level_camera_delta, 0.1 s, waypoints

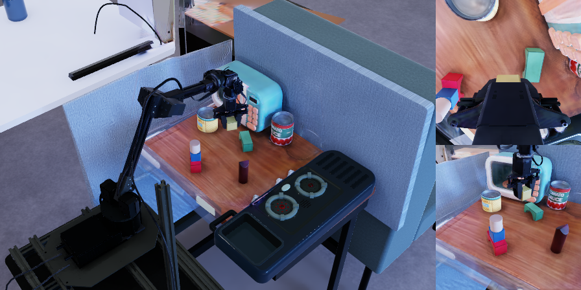R 32 960 1155, 1 100 0, 98 -1 22, 30. Camera 1058, 0 67 74, 100 1 0

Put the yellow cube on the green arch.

R535529509500504501470
